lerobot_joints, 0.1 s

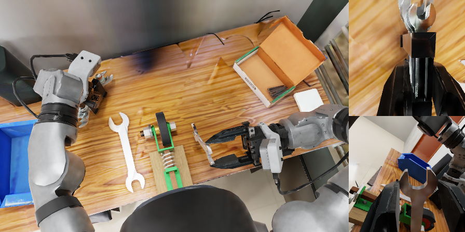R joints -78 -85 122 -3 17 -80 -9, 164 -81 180, 3 100 -5, 85 0 53, 39. L joints -88 30 -67 60 -32 59 -49, 399 136 44, 21 -22 -95, -63 -78 4, 19. Camera 87 15 698, 30 -8 -95, -27 -96 0
{"right_j1.pos": -78.5, "right_j2.pos": -85.2, "right_j3.pos": 121.6, "right_j4.pos": -2.9, "right_j5.pos": 16.6, "right_j6.pos": -79.7, "right_j7.pos": -8.6, "right_grip.pos": 49, "left_j1.pos": -88.4, "left_j2.pos": 30.4, "left_j3.pos": -66.9, "left_j4.pos": 60.5, "left_j5.pos": -32.2, "left_j6.pos": 58.8, "left_j7.pos": -49.1, "left_grip.pos": 24}

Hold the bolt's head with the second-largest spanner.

{"right_j1.pos": -78.5, "right_j2.pos": -85.2, "right_j3.pos": 121.6, "right_j4.pos": -2.9, "right_j5.pos": 16.6, "right_j6.pos": -79.7, "right_j7.pos": -8.6, "right_grip.pos": 0, "left_j1.pos": -89.5, "left_j2.pos": 30.8, "left_j3.pos": -67.9, "left_j4.pos": 60.2, "left_j5.pos": -31.1, "left_j6.pos": 58.3, "left_j7.pos": -49.5, "left_grip.pos": 0}
